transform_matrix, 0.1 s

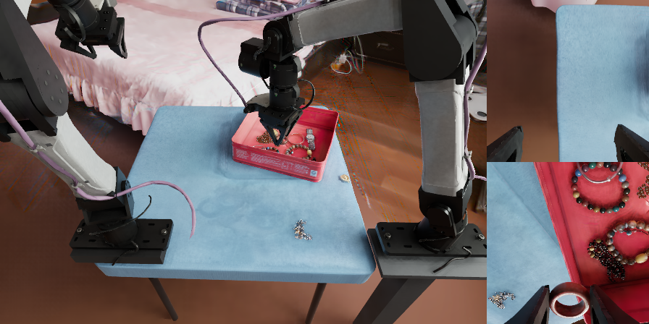R 227 -23 120, -3 -2 -100, 84 -55 -1, 28. L 275 353 310, 46 0 -89, 0 -100 0, 63. Camera -322 33 562, 72 5 -69, 4 -100 -3
right matrix: 0.546 0.838 -0.027 0.227 0.837 -0.546 -0.020 -0.023 -0.032 -0.011 -0.999 0.120; gripper: 0.028
left matrix: 0.886 -0.002 0.464 0.275 0.000 -1.000 -0.004 0.353 0.464 0.004 -0.886 0.310; gripper: 0.063

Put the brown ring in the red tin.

right matrix: 0.495 0.869 0.008 0.287 0.869 -0.495 0.009 -0.063 0.012 0.003 -1.000 0.113; gripper: 0.000
left matrix: 0.885 -0.003 0.465 0.275 0.000 -1.000 -0.005 0.352 0.465 0.004 -0.885 0.311; gripper: 0.064
